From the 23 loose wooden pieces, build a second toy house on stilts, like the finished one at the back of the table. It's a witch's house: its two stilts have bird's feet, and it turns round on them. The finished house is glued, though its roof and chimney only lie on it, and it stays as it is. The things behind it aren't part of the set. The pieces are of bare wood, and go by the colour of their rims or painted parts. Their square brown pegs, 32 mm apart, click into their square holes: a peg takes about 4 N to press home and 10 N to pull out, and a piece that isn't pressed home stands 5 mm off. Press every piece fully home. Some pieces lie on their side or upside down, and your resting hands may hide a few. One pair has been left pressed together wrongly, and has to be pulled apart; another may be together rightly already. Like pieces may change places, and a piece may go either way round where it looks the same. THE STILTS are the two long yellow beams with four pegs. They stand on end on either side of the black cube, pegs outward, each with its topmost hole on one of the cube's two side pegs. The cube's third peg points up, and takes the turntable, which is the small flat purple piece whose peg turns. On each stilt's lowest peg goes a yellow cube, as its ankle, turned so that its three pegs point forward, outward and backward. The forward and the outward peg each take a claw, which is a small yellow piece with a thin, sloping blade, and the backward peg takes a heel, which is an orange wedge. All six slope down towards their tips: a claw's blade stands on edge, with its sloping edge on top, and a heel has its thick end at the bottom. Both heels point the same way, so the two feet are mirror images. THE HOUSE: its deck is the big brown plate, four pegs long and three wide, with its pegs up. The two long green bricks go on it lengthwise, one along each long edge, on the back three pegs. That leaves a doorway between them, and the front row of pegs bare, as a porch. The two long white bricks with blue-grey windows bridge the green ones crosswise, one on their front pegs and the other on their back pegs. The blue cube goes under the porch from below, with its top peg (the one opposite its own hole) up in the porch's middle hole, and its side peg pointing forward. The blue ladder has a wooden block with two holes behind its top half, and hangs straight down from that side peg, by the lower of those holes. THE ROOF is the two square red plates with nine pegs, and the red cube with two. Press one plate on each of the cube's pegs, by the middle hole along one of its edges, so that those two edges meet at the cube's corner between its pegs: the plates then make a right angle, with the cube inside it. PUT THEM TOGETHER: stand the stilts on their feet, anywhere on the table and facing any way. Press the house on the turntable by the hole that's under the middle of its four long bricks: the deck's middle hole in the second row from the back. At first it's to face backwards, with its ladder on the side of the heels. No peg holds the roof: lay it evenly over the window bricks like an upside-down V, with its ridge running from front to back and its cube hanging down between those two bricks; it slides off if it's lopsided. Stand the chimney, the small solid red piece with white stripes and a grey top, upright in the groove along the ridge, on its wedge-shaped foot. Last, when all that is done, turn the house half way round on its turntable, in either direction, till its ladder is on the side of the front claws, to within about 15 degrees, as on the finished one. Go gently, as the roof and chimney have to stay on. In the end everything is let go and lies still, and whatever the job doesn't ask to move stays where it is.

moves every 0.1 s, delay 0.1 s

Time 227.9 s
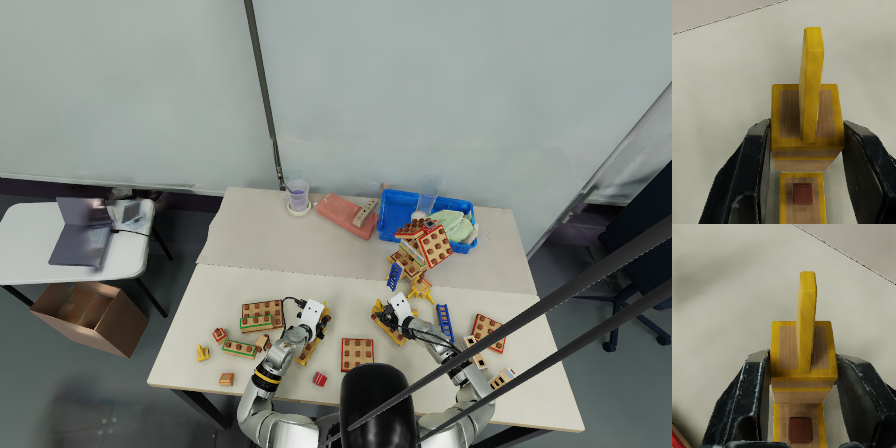C548 R541736378445555563576503565031e590705310 L498732371538554575589501455031e460716303

L501502503
L501499503
L501497503
L501497503
L501497503
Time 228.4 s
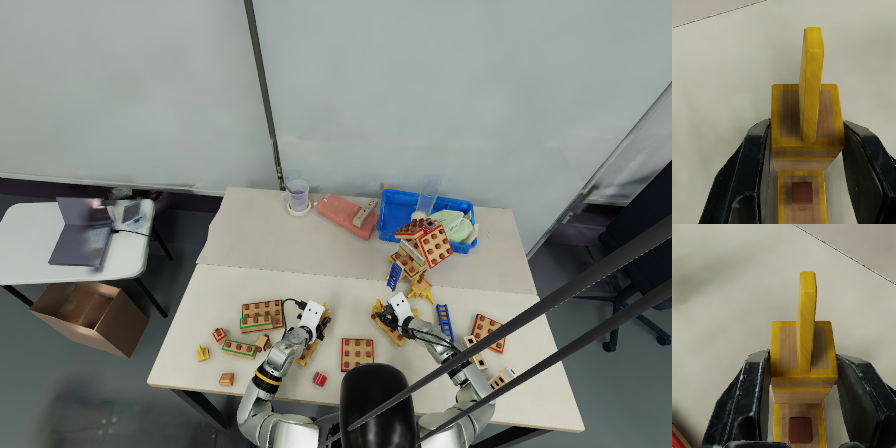C548 R541736378445555563576503565031e590705310 L498734371538554575589501455031e461717302

L501497503
L501497502
L501498501
hold
hold
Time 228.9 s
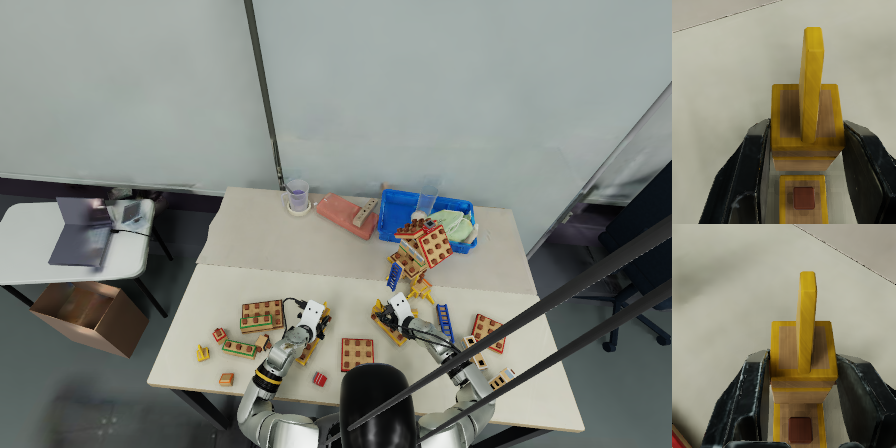C548 R541736378445555563576503565031e590705310 L498733372538553576589501455031e461717302

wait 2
L497501494
L495501490
L495501489
L495499492
L496500492501499499490
L496500492
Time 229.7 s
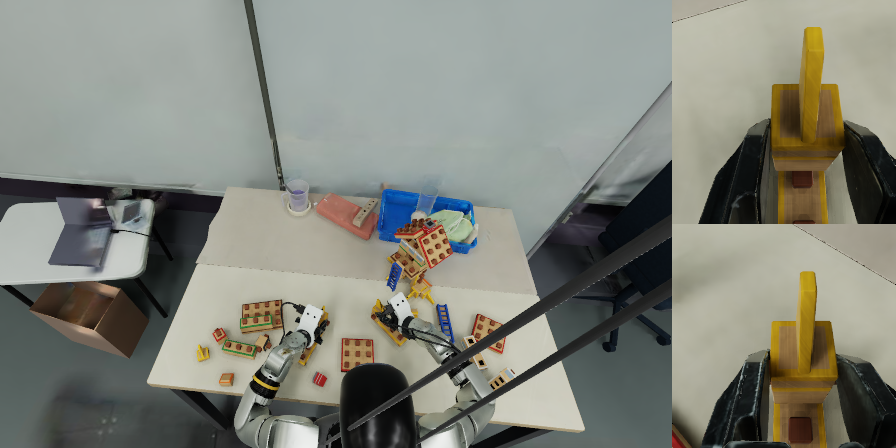C548 R541736378445555563576503565031e590705310 L497734369537554576589502455031e459717299

L497500493
L496500494
L496502493
L497501494
L498500497
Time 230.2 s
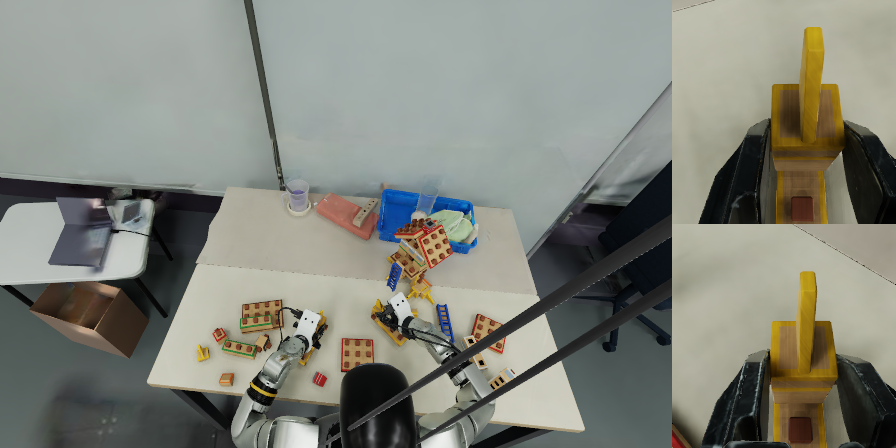C548 R541736378445555563576503565031e590705310 L496735366537553576590502455031e458718295

L498499499
L498500499
L498500499
L498501499
hold
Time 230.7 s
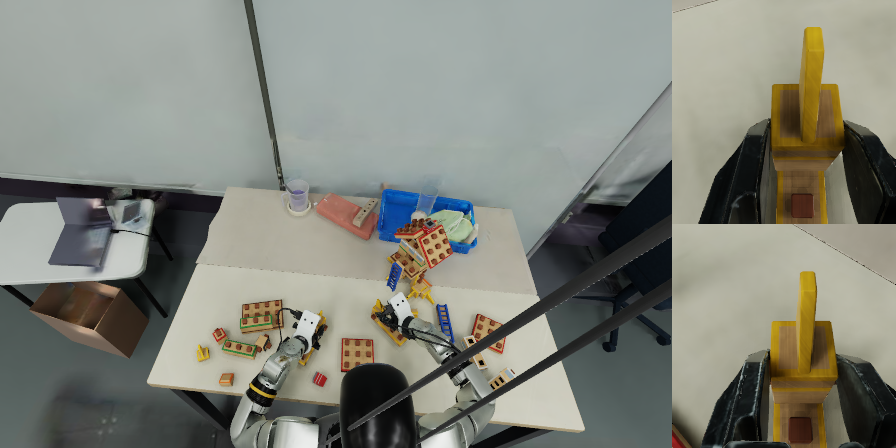C548 R541736378445555563576503565031e590705310 L495735366537553577590502456031e458718295

hold
hold
hold
L500497499
L500494499500501500490
L499496498
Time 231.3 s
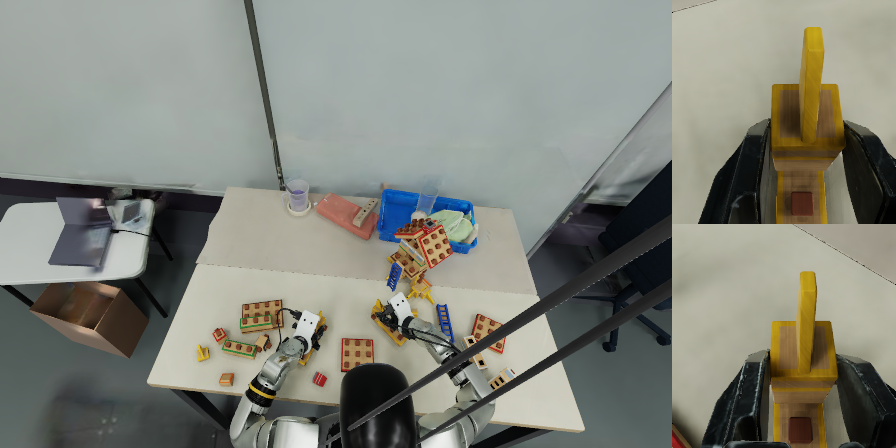C548 R541736378445555563576503565031e590705310 L495734365537553576589501455031e458718294

L499500499
L500503499
L500504500
L500504500
L499504500
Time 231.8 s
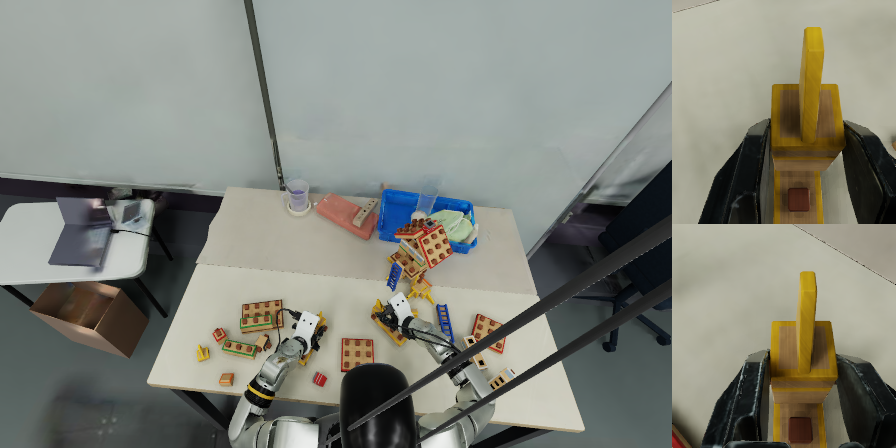C548 R541736378445555563576503565031e590705310 L495734365538552576589501454031e457717294

L499503500
L499503500
L499503500
L499502500
hold
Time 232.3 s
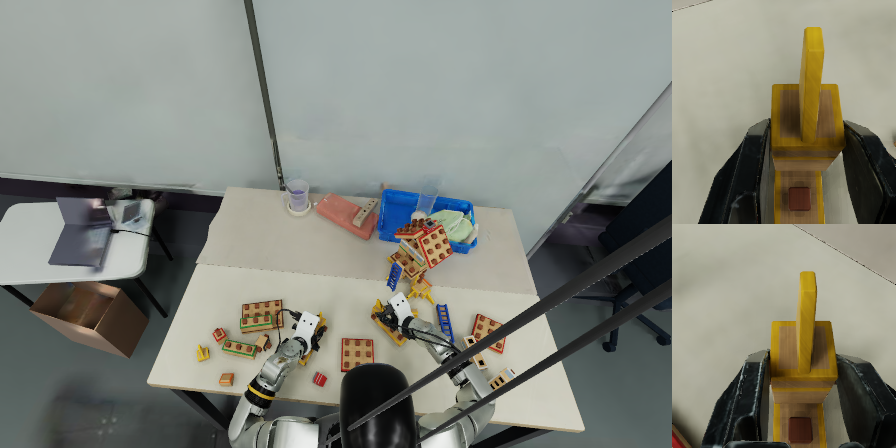C548 R541736378445555563576503565031e590705310 L495735365538552576589501455031e457717294

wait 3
L499501499499501500490
hold
hold
L499501500
hold
L499502500
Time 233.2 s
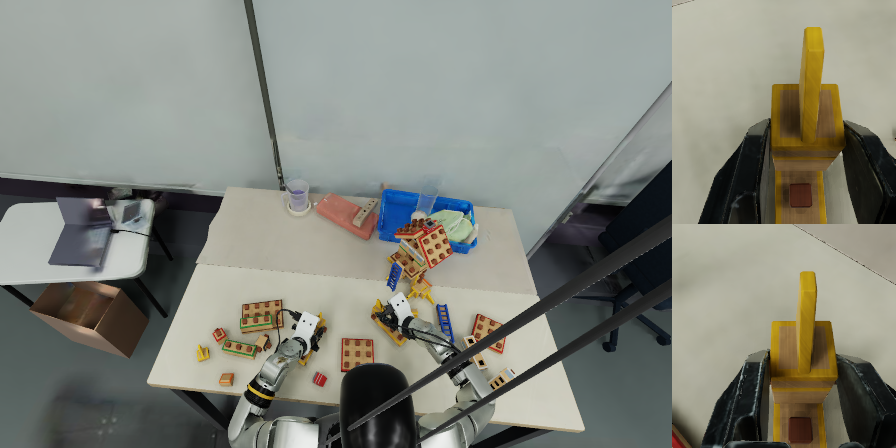C548 R541736378445555563576503565031e590705310 L495735364538553575589501454031e457717294

L500502501
L500503500
L500504500
L500505500
L500506499
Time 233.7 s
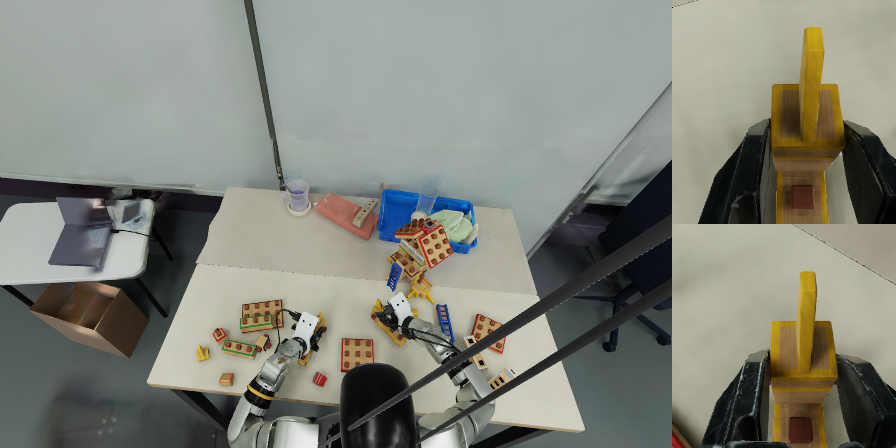C548 R541736378445555563576503565031e590705310 L495736365539552576589501454031e457717293

L499508498
L499509497497500501490
L499508497497500501490
L498510496495500502490
L499512496496500501490
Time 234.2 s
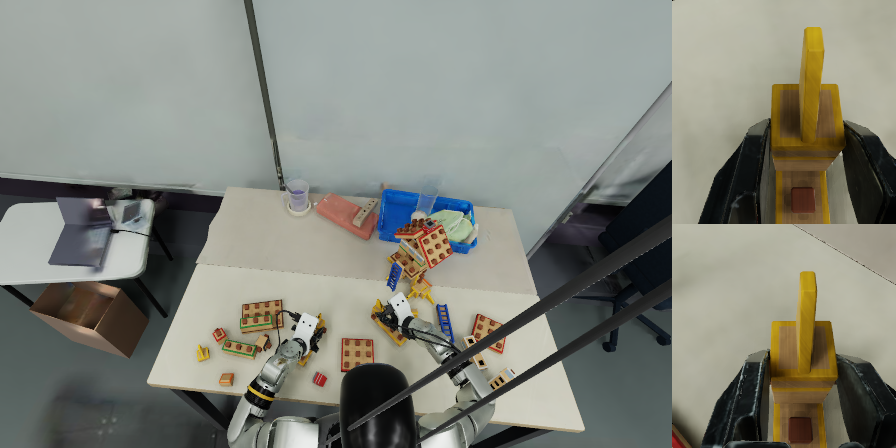C548 R541736378445555563576503565031e590705310 L495737365539553576589501454031e457717293

L499513496496500501490
L498514495495500501490
L497515494494500502490
L497517493493499503490
L497518492492499503490
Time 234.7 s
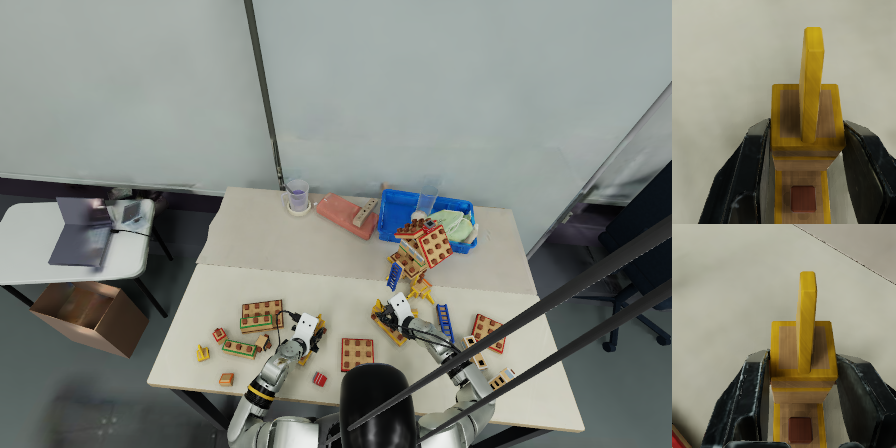C548 R541736378445555563576503565031e590705310 L495738365539553575589500454031e457717293

L497520491492499503490
L496522490491499503490
L500500500500500500490
hold
L500502498
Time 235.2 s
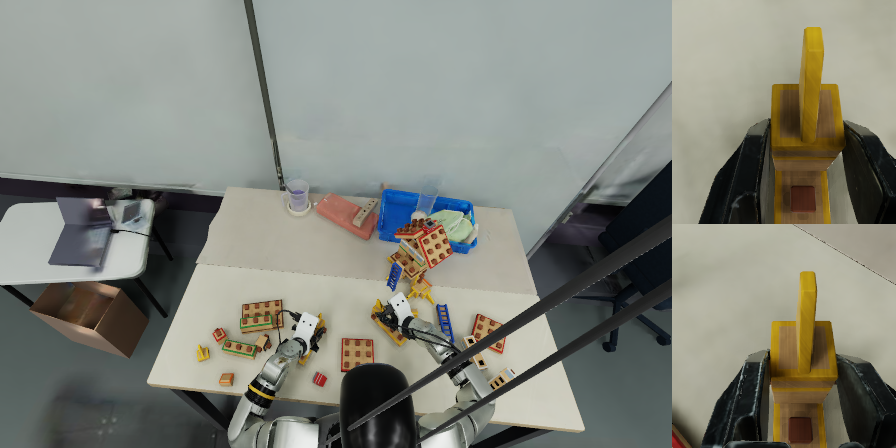C548 R541736378445555563576503565031e590705310 L495738365538554575589501454031e457717294

L499504498
L501490500500500500490
L503477502501500500490
L511475505502508499490
L518478508503516498490
L521489508501520499490
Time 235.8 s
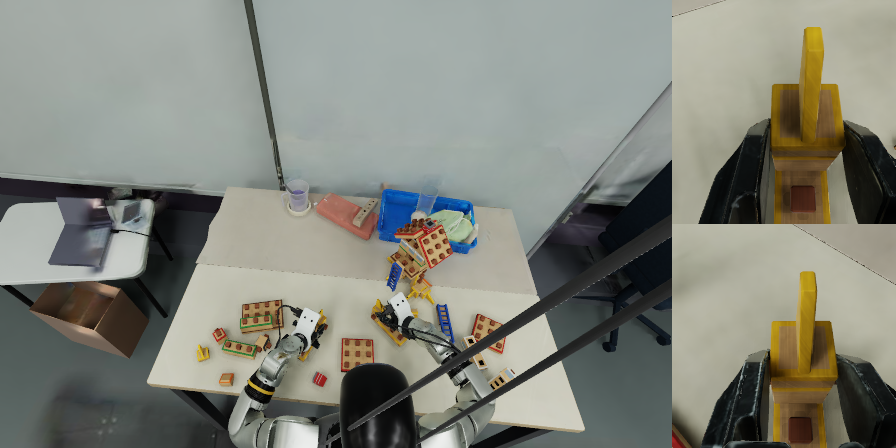C548 R541736378445555563576503565031e590705310 L496733366542553574586502450031e457715297

L522494509500521500490
L522495510501521500490
L521496510501521500490
L521497509501520500490
L520497510501520500490
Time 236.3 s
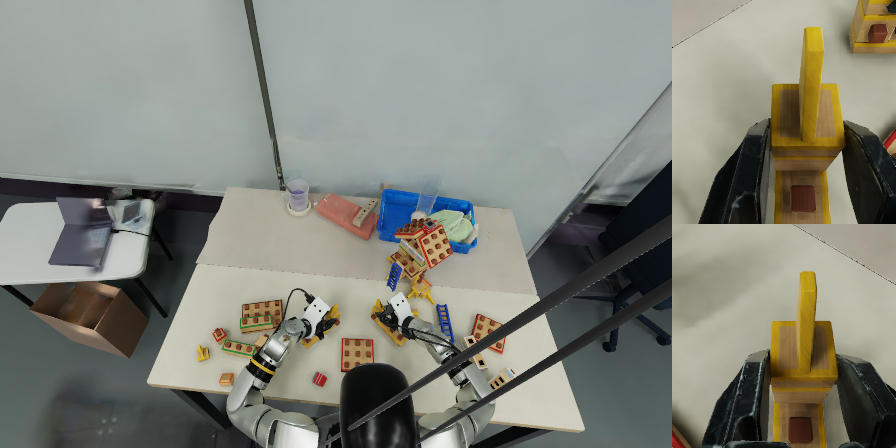C548 R541736378445555563576503565031e590705310 L506730370563553556566501425031e456709307

L520498510501520500490
L521497511502521500490
L521498510502521500490
L520498509502520500490
L512499507501513500490
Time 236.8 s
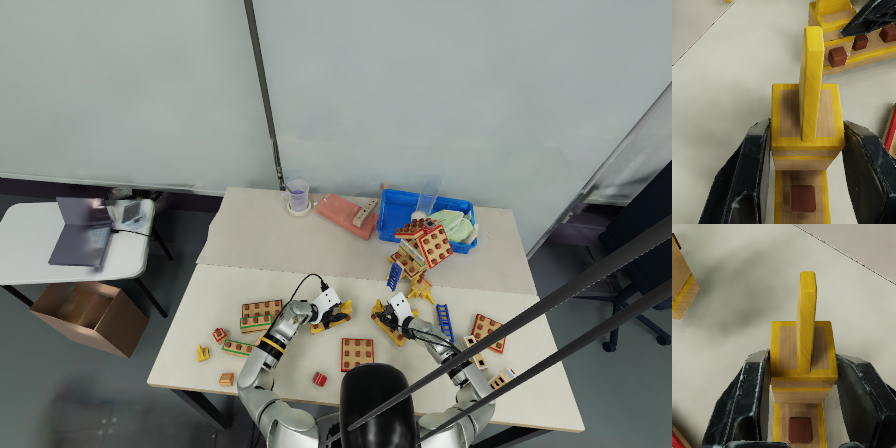C548 R541736378445555563576503565031e590705310 L515730374578553534540501408031e461704317

L509502506501509500490
L507503505501507500490
L508502506502506500490
L506500505502505500490
L504500504502503500490
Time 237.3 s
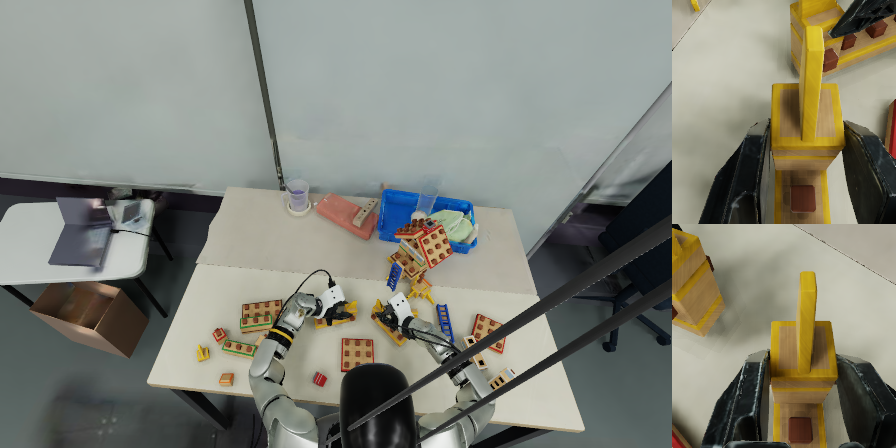C548 R541736378445555563576503565031e590705310 L519733375581553524528500404031e467703321

L503501503
L503501503503501499490
L504500503503501499490
L503499502
L503496502
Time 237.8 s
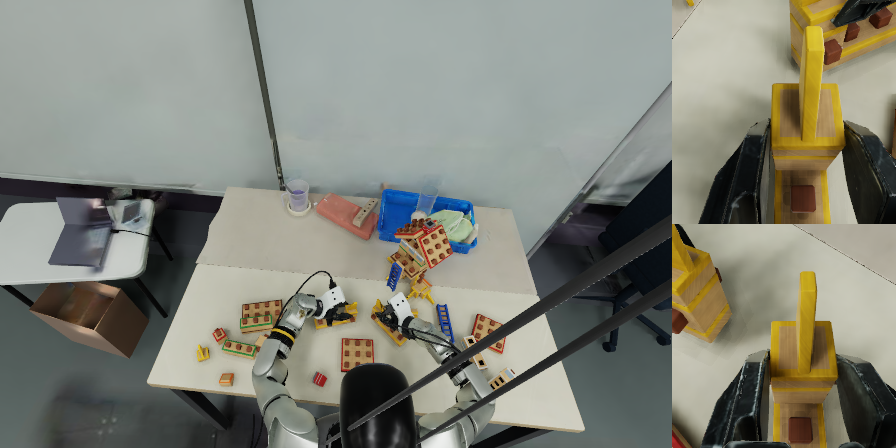C548 R541736378445555563576503565031e590705310 L519735376581554523526501403031e469704322

L503495502
L503495502
L503495502
L503495502
L502495502
L501497501
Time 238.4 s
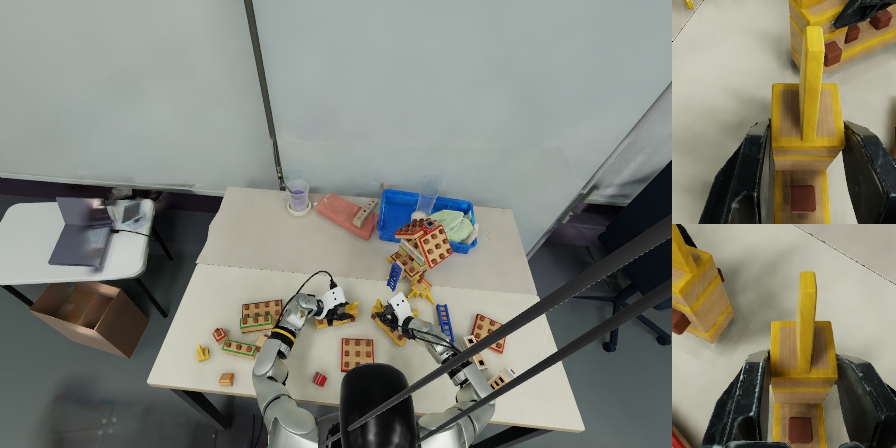C548 R541736378445555563576503565031e590705310 L519735376582553523526502403031e469704322

hold
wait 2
L500502501499500499490
L499505501
L498508501
L498507500
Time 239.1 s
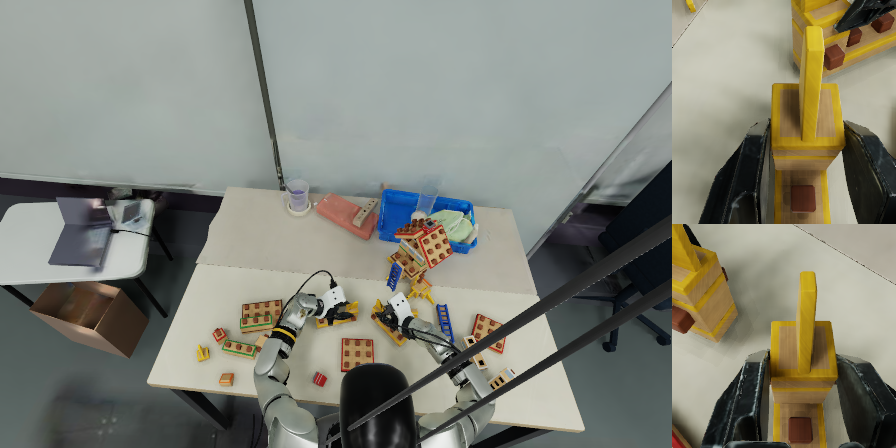C548 R541736378445555563576503565031e590705310 L520735376582552523526502403031e470704322

L499508499499499500490
L499510498
L500508498
L499506498
L499504498
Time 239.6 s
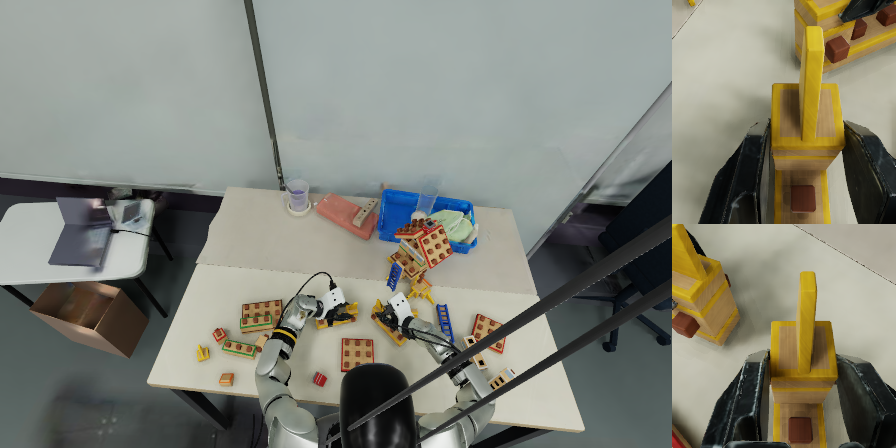C548 R541736378445555563576503565031e590705310 L520737376582552523526502404031e470705322

L499504498
L499503498
L499503498
L500503499
hold
hold
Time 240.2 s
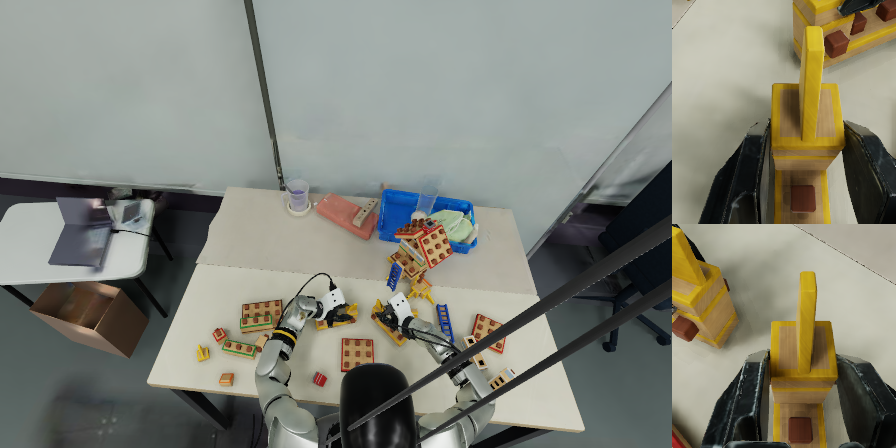C548 R541736378445555563576503565031e590705310 L519738376582552523526501404031e470705322

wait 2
R502504498498501499520 L500501500499500499520
R503507497497501498520 L499501499499500499520
R509501489497501499516 L490495497499500500516
R514493483 L481488494
R515496478495500497507 L474484488500495499507
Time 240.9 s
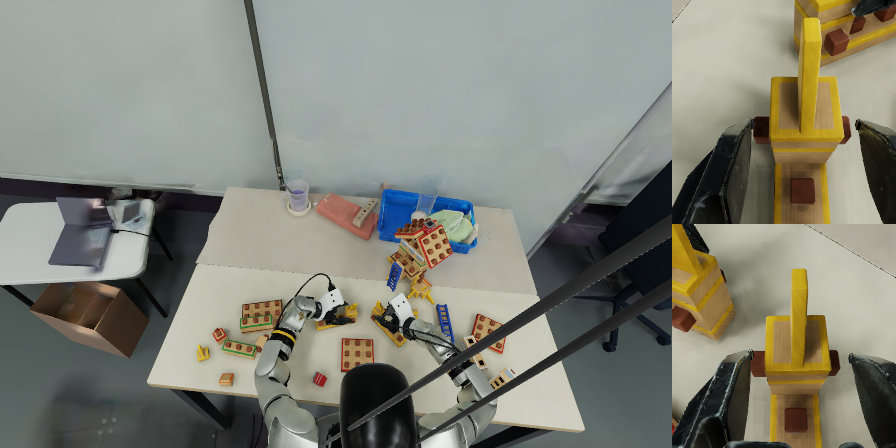C548 R543737376446557562577502564049e591704309 L517738376582553523527501404049e468705321

R513504479491499493507 L472482482500490498507
R512511481489499492500 L477480482501489497500
R511513484490500492500 L479479482501488497500
R508513487491500493500 L476480482501486497500
R507513488492500494500 L473480482501486498500
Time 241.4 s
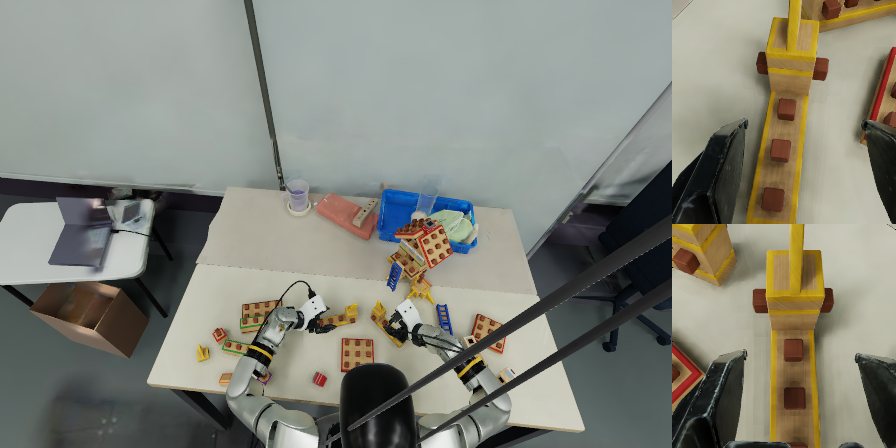C548 R549738369452568556576501565055e595700306 L504734368577554535541500409055e455704309

R506510492495500496500 L474480481501486497500
R504506495497500498500 L471478482502485498500
R502504497 L473479483502486498500
R502504497 L473480483503486498500
R502503498 L470480482503486498500
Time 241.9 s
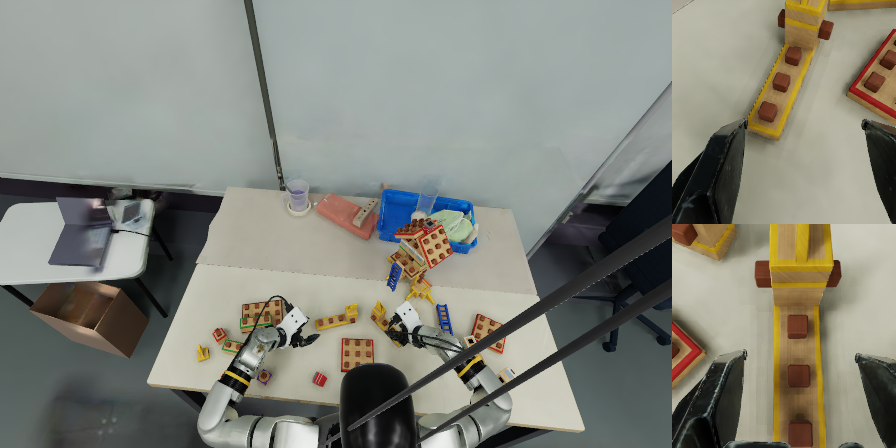C548 R550740367454572552576501565055e595699306 L491729358567554551561499420055e445700293

R502503498 L470482482502486499500
R502502498 L470479485504486499500
R501502499 L469484484504485500500
L469487484504486500500
L468488486505486501500
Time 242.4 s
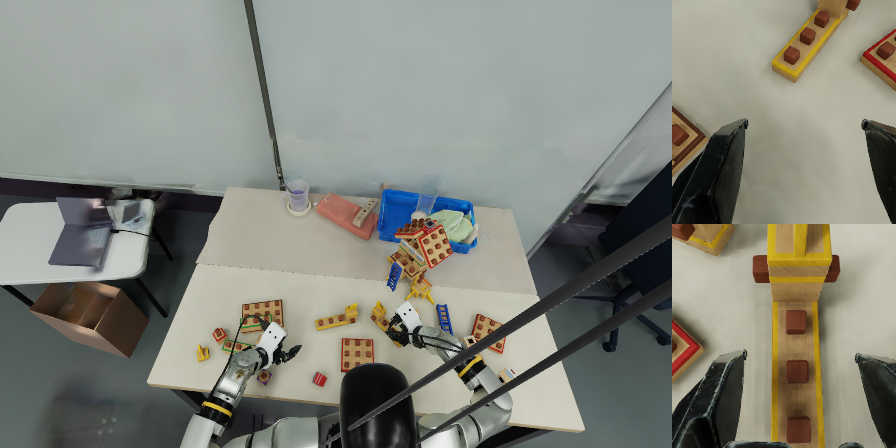C548 R551740367455573552576501565055e595699306 L477726348555554564577498436055e442694276

L466494483504485501500
L467499482502486502500
L467504482502486502500
L466508481501486502500
L467512480500486502500
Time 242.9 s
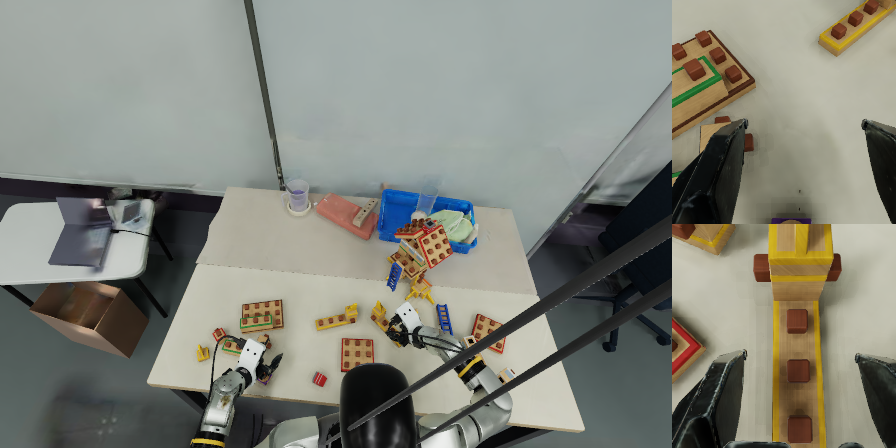C548 R551741367455573552576501565055e595699306 L464725341540550577589499455055e446695261

L467514480499486502500
L465516478499485502500
L467517478499485502500
L466518477499485502500
L466518476498485502500
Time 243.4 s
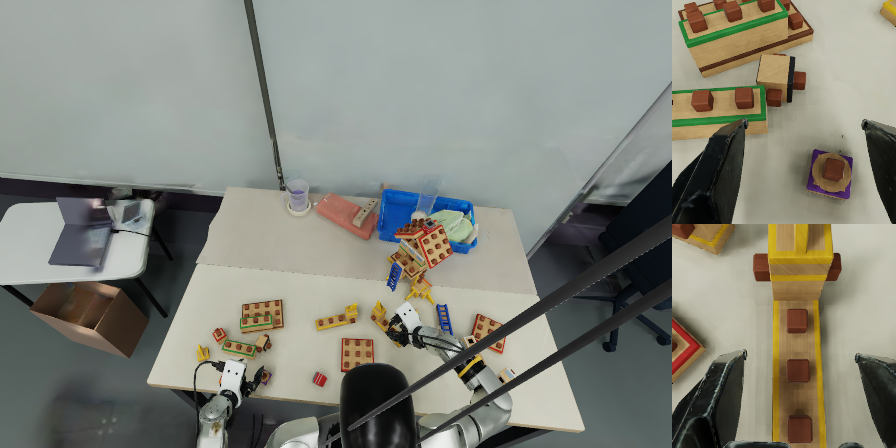C548 R551741367455573552576501565055e595699306 L451731333522549585597499475055e453698252

L468519474497486501500
L473517477497488501500
L477515479497490501500
L481513482497492501500
L484512483497493501500
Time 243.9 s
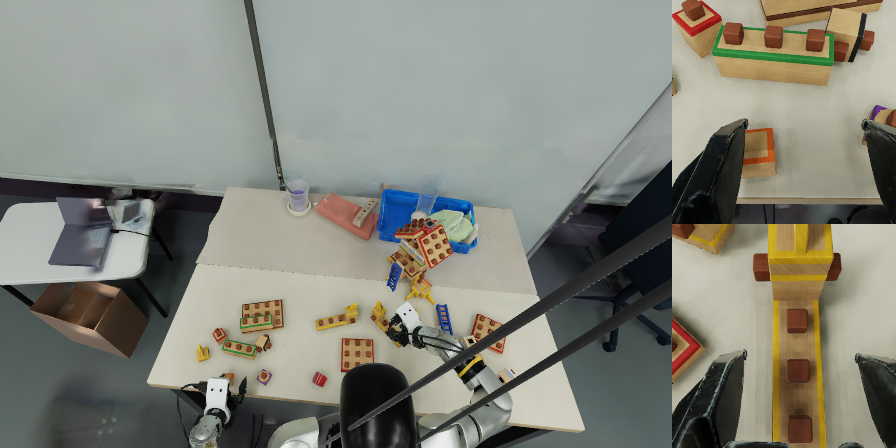C548 R551741367455573552576501565055e595699306 L440737326506548587600499494055e458700248

L486510485497494501500
L491507488497496500500
L492506489497497500500
L492506489497497500500
L491507489497496501500
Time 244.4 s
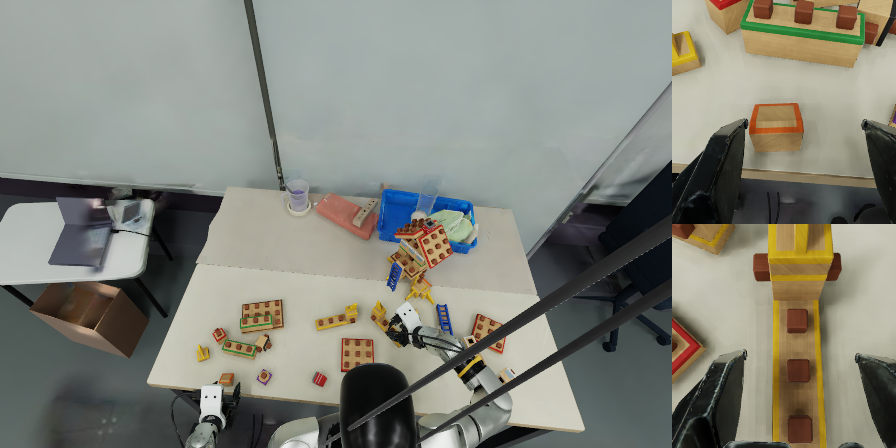C548 R551741367455573552576501565055e595699306 L436739323500549587600499500055e460701247

L491506489497496501500
L491506489497496501500
L493505490497497501500
L495504491498498501500
L496503492
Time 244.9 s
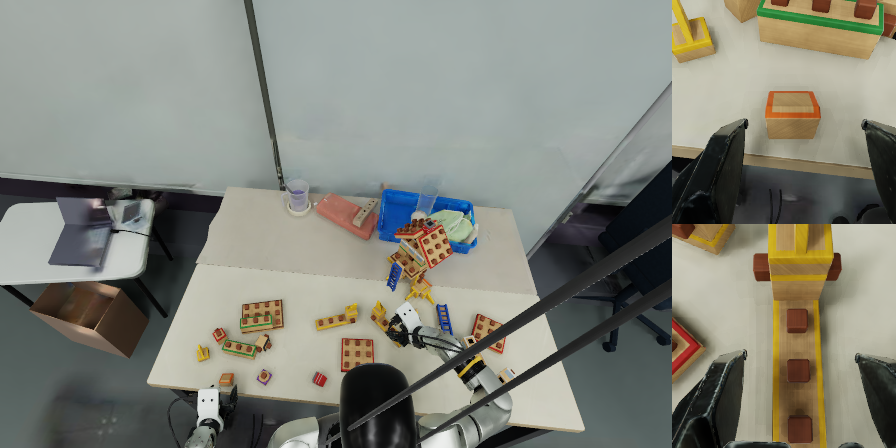C548 R551741367455573552576501565055e595699306 L434740321497549587600499504055e461702247

L497503492
L498503493497500500500
L498503493497500500500
L498502494
L498501496
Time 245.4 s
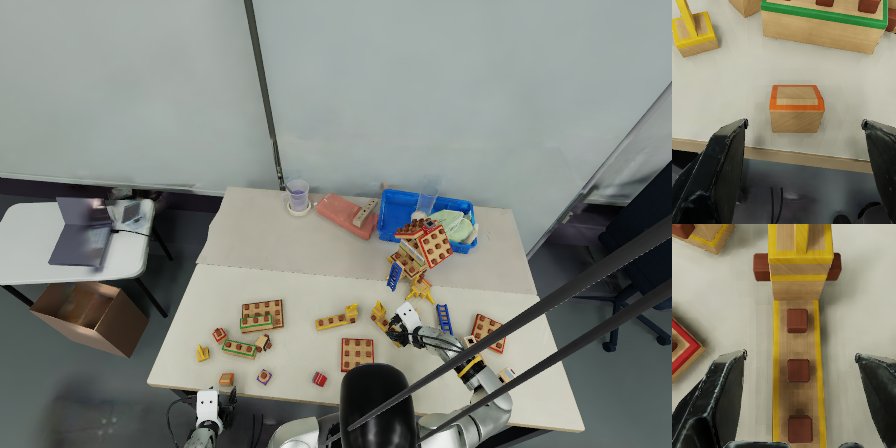C548 R551741367455573552576501565055e595699306 L434741320497550587600499504055e461701246

L498500498
hold
hold
hold
hold
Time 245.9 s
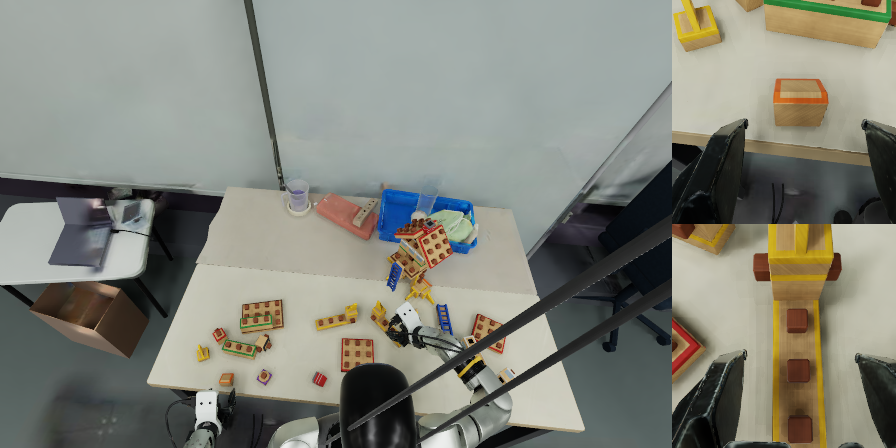C548 R551741367455573552576501565055e595700306 L433741320496551586600499504055e461701247

R497506504 L499506506
R493512508 L499512511500501500500
R492514511 L500516515
R494511512 L500515513
R495509510 L501512511
R498505508 L501508507
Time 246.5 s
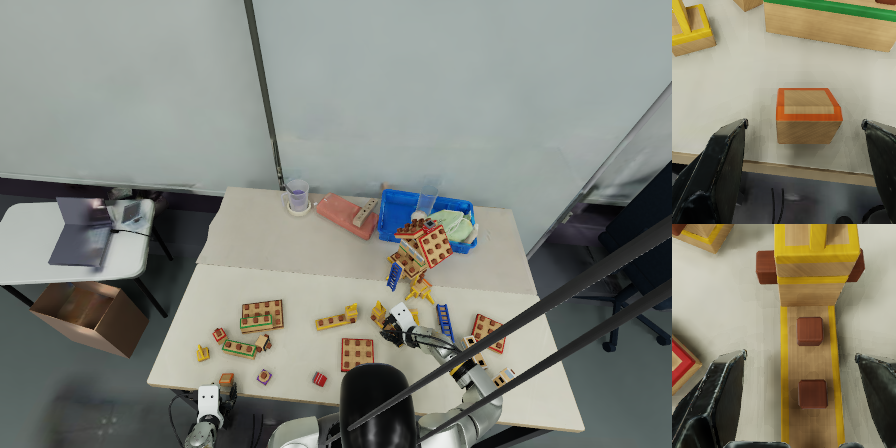C548 R547746369454573550577504564055e592703309 L432745324497550586600499504055e459705250

R498503507 L502507506
R497502507 L501505507
R496503507 L502505509
R498502507 L502504507
R498501507 L502505506
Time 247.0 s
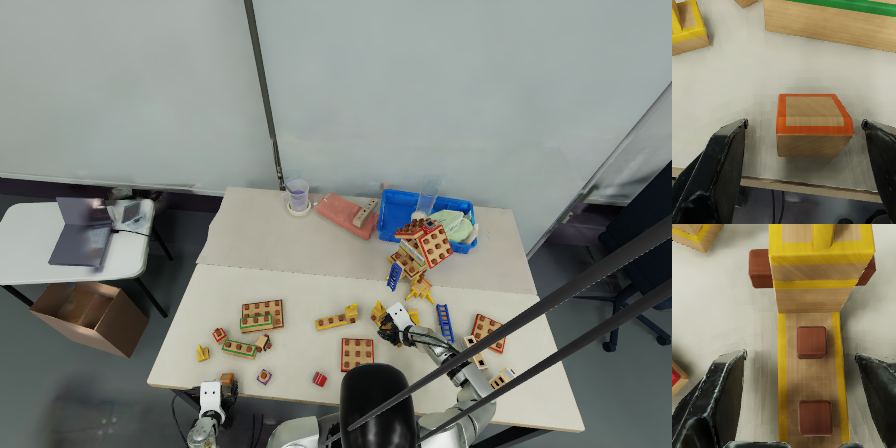C548 R546749370455573550577504564055e590704310 L432748327497551586600499504055e458707253

R497501507 L501505507
R497500506 L502504506
R498500504 L502503504
R499499502502499500460 L502501503500501500460
R499499502502499500460 L502501503500501500460
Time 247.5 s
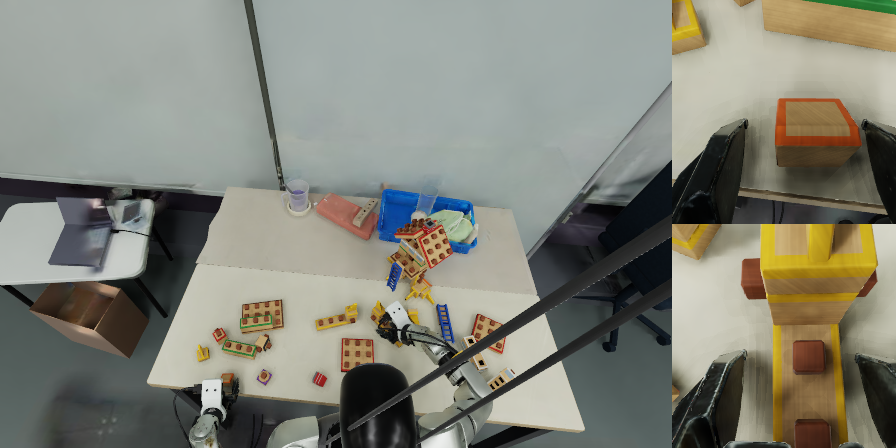C548 R545750372454573551577503564049e588705311 L432749328497551586600499504048e458708254

R499499501501499500460 L502500503500501500460
R500499501501499500470 L503500503500501500469
R500499501501500500470 L502500502500501500469
R500499501501500500470 L502500501500500500469
hold
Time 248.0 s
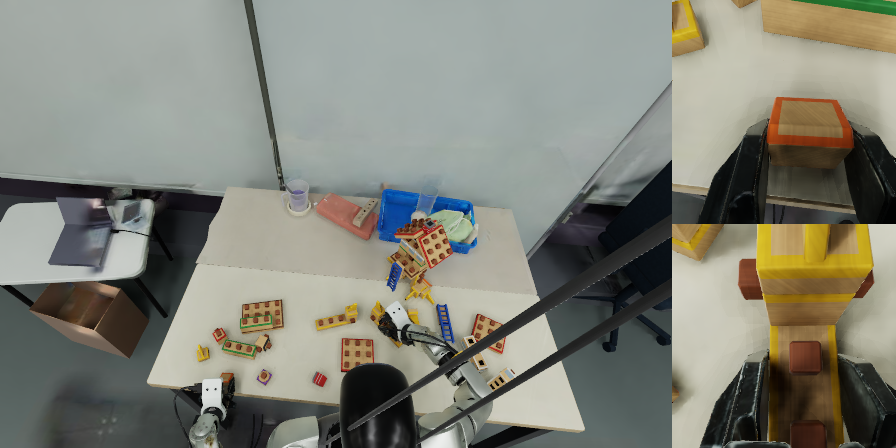C548 R545750372454572551576503565031e588705311 L432749329497551586600499504032e458708254

hold
hold
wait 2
R500487500 L502489500500501500490
R500475500502500500490 L505477501501502500490
R502466495508500499490 L517471503503507498490
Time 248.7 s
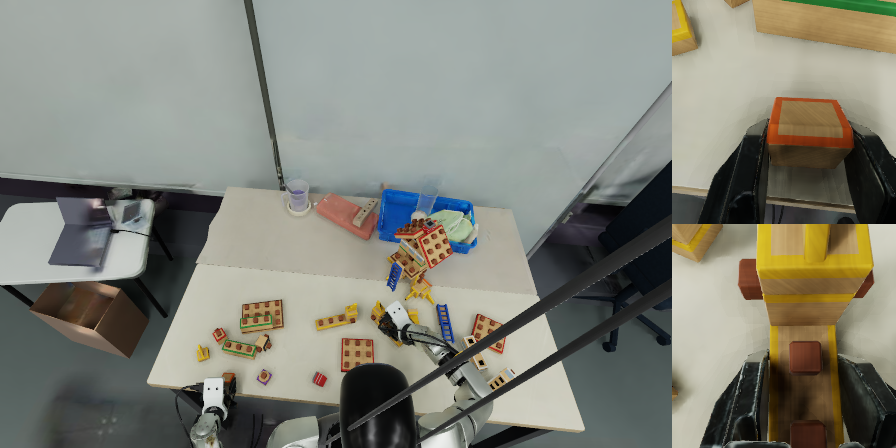C548 R546749372455572552576501565031e589705310 L434748329498552585600500502032e457707254

R504463491514499500490 L528470507506512497490
R503469489514499500490 L529477506506513496490
R502468489516499500490 L531479506506514496490
R503465490518499499490 L534479506507515496490
R505469490516499498490 L533481505506514496490
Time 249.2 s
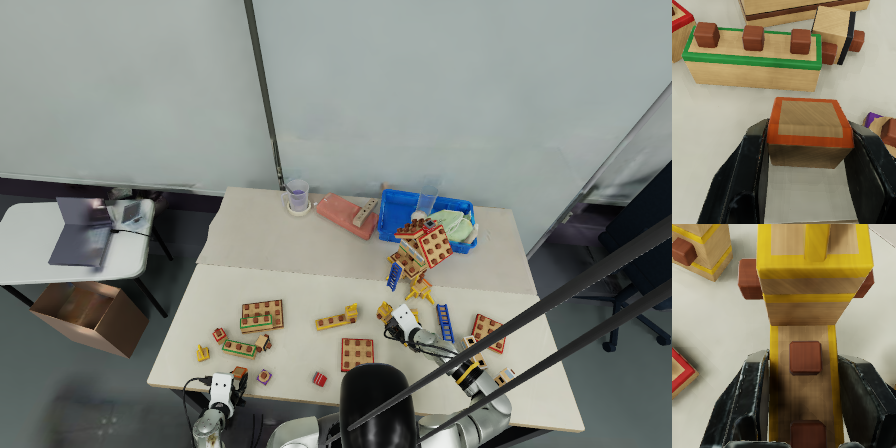C548 R549737368457563564576487564031e596701303 L445739330515547587599496485032e457703251

R503466491517498498490 L535481505506514496490
R505467489517498497490 L537482504505515495490
R507470490516498496490 L535483504505514496490
R506467491517498495490 L535483504505515495490
R507467490518498494490 L538483504506516495490
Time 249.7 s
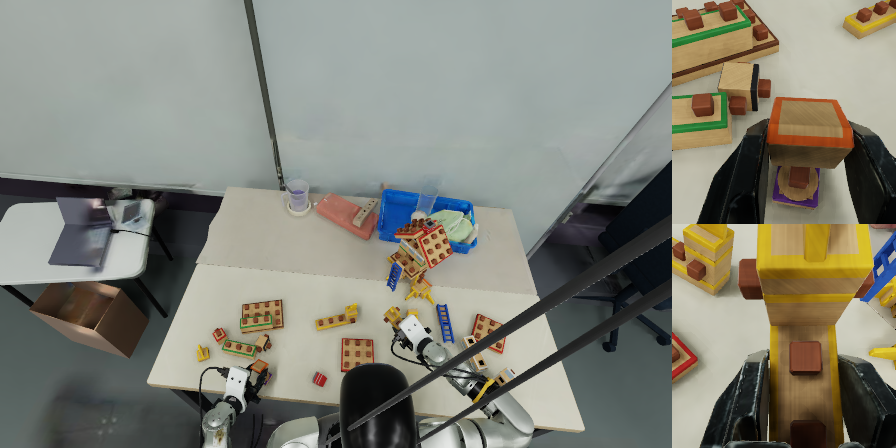C548 R552725363458551575573470561031e602695294 L459731332536539585593493464032e456702251

R506471490516498494490 L535484504505514495490
R505470490516497494490 L536483503505514495490
R506467490517497493490 L538482503505516495490
R506471490515497493490 L535484503505515495490
R505468491516496493490 L536484502504515495490
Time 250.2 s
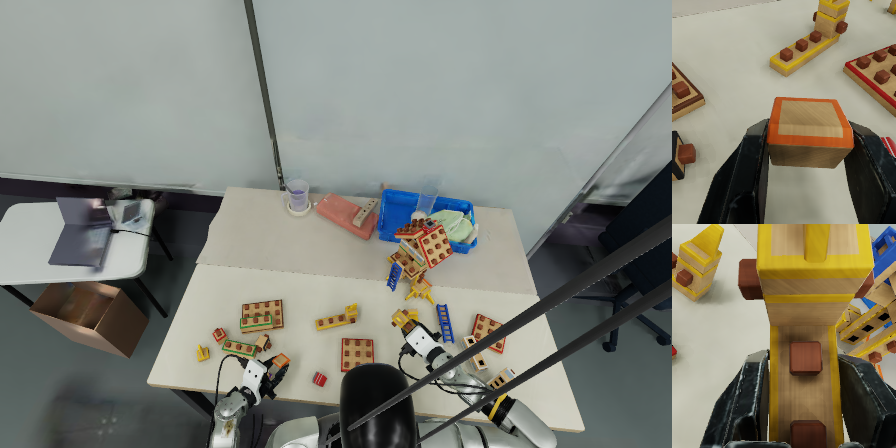C548 R556715357460539583567451555031e605686285 L475725334556531577582492443032e454702254

R506467491516496492490 L538484502504515494490
R507470492515496491490 L535485502504514495490
R506463494517495490490 L536485501504514494490
R509467492516496489490 L537484501504515495490
R509473491514496489490 L535485501503514495490
